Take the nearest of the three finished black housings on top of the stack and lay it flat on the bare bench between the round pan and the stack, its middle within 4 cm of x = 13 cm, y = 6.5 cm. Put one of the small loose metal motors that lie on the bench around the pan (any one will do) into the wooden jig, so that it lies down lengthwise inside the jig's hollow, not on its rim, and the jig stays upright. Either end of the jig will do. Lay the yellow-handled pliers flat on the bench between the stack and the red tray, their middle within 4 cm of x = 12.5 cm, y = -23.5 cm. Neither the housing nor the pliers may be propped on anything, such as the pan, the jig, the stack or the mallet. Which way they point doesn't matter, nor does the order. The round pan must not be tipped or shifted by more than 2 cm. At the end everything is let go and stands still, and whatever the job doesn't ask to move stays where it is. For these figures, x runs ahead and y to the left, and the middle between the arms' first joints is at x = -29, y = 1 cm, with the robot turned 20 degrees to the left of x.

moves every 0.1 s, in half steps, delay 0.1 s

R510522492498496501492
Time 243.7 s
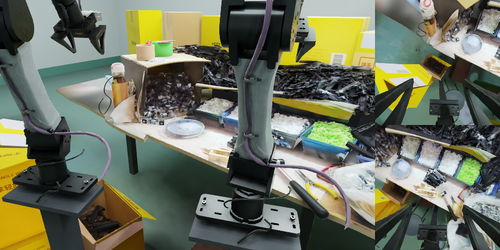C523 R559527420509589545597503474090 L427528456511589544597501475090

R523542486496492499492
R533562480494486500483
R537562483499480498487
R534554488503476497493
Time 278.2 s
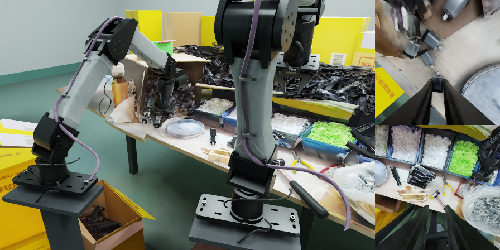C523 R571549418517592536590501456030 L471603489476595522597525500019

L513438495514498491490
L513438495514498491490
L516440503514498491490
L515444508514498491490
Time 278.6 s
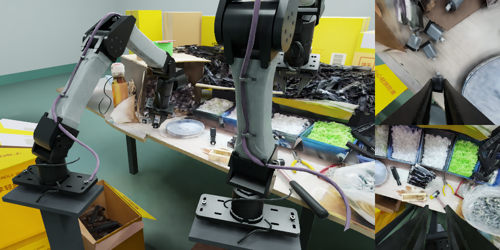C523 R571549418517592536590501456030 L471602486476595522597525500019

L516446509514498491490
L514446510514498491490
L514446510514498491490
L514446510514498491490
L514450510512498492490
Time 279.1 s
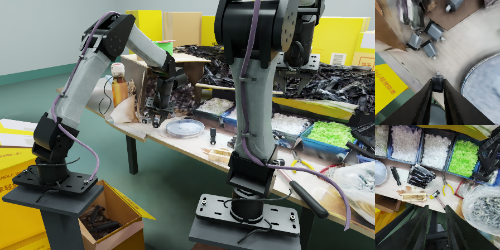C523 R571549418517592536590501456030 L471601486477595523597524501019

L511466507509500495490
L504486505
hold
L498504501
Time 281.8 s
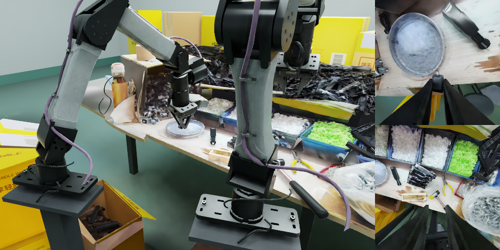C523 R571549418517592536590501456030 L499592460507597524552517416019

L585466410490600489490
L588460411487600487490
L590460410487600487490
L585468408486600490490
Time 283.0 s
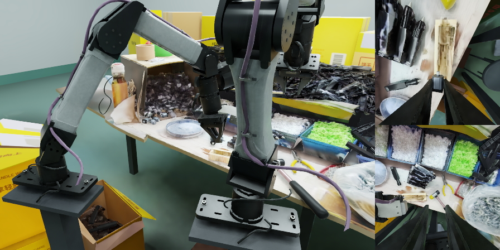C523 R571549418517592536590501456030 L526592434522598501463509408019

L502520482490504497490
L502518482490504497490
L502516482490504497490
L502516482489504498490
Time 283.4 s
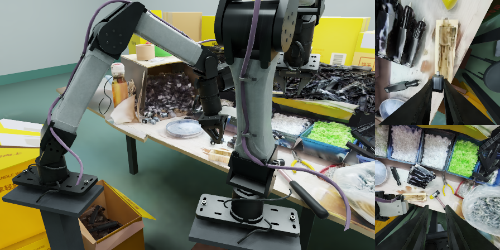C523 R571549418517592536590501456030 L526593434523597501462509408019

L501514483491504499490
L501510489493502498490
L500504494
hold
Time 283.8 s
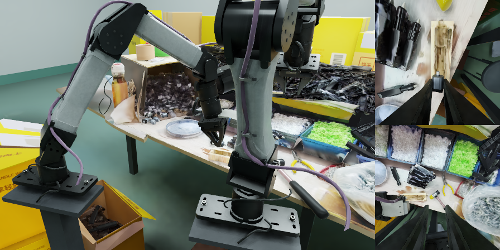C523 R571549418517592536590501456030 L526594432524597497461506408019

hold
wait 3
L506506498
L509510495501502502490
L510512492
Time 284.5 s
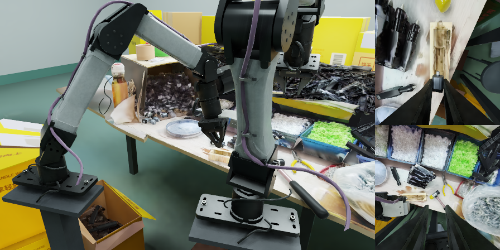C523 R571549418517592536590501456030 L527595431524597496461506408019

L512512492
L513508495
L515502499
L511506502
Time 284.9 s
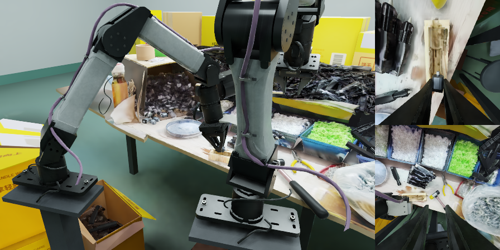C523 R571549418517592536590501456030 L527598430522597495460504409019

L510510503
L507510502
L504508501
L502504499
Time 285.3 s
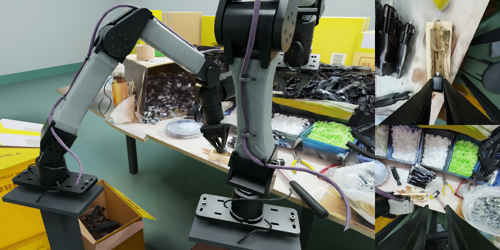C523 R571549418517592536590501456030 L528599430524597495460505409019

hold
hold
L499504498
hold
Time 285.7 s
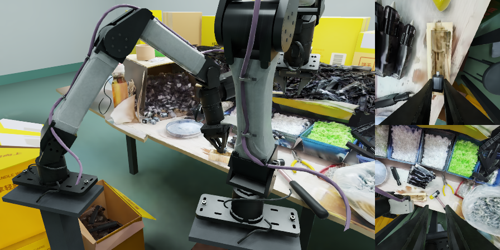C523 R571549418517592536590501456030 L528599430524597495460506409019

hold
hold
hold
hold
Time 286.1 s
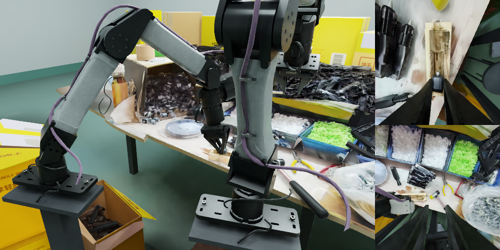C523 R571549418517592536590501456030 L528599430524597495460505409019

hold
L501500502500500500514
L500500500500500500509
L500500500500500500507
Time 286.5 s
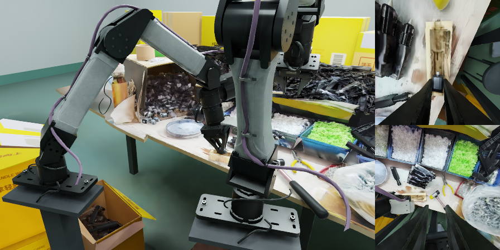C523 R571549418517592536590501456030 L528599430524597496460506409025

hold
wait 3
L500472500
L500446500
L489404499
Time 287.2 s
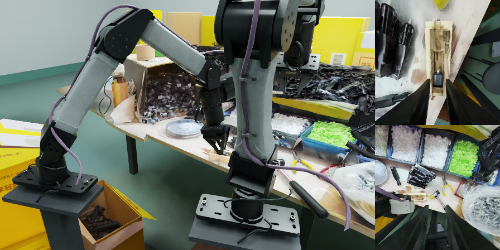C523 R571549418517592536590501456030 L528599430523597495460505409028

L483364499
L461336496503500495500
L465358497504500492500
L451358493504502492500
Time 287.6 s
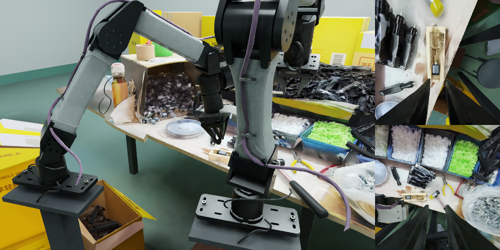C523 R571549418517592536590501456030 L525587429521598495460504408028

L463402496
L473434501
L487452505
L494460508503500495500
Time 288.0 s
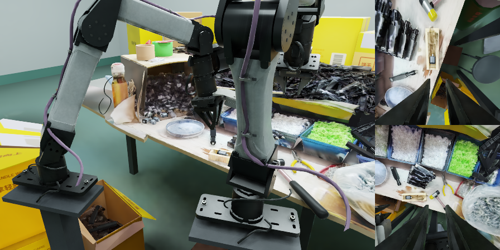C523 R571549418517592536590501456030 L521577427521598495460504409028

L499458509504500492500
L501458510503500490500
L501462508504502492500
L502468506504502492500
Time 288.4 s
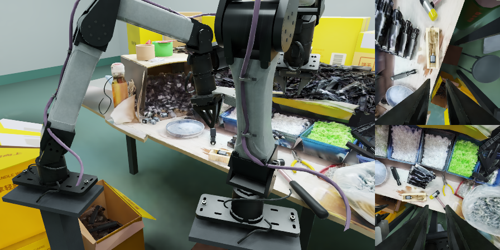C523 R571549418517592536590501456030 L520575428522598495460504409028

L503480501
L499496498
L499504498
L499506498
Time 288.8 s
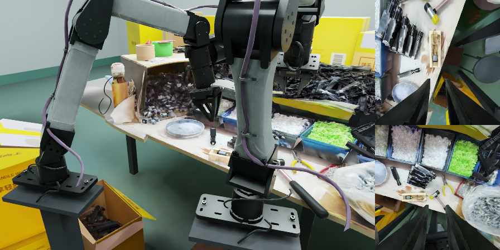C523 R571549418517592536590501456030 L520571428524597496459507409028

L499506498
L499506498
L499506498
L499506498
L499506498
L499506498
L499506498
L499506498
L499506498
L502504499
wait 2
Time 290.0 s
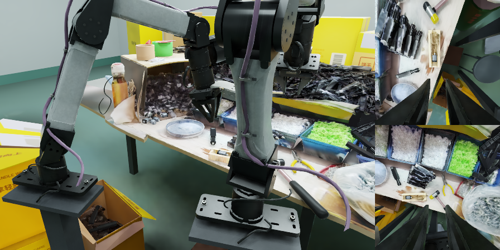C523 R571549418517592536590501456030 L520572428524597496459506409028

hold
hold
hold
hold
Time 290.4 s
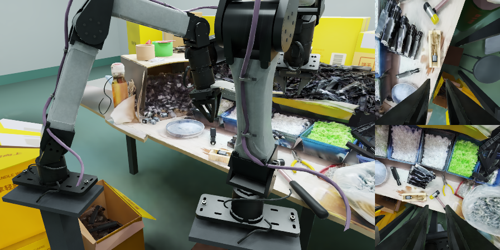C523 R571549418517592536590501456030 L520572428524597496459506409028

hold
hold
hold
hold
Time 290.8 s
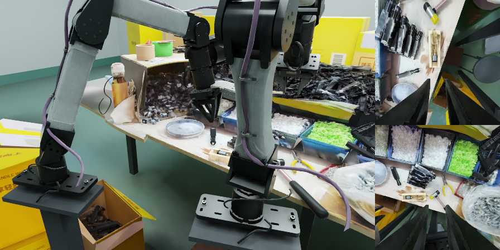C523 R571549418517592536590501456030 L520572428524597496459506409028

hold
hold
hold
hold
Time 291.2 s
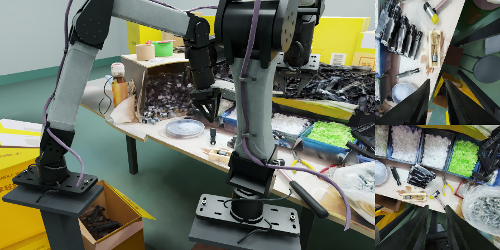C523 R571549418517592536590501456030 L520572428524597496459506409028

done
